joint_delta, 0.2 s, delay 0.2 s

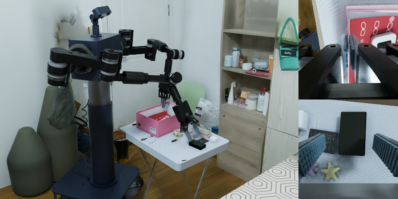R joints -13 110 -24 53 66 76, 627 -59 52, 48 -10 -87, -37 -93 -9, 70. L joints 5 35 -102 85 -83 72, 342 248 93, -7 -14 -99, 88 -47 0, 3. Camera 949 -1673 869, -32 88 -34, 94 34 0

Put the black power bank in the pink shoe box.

R489500505492489499501 L500500500500500500497
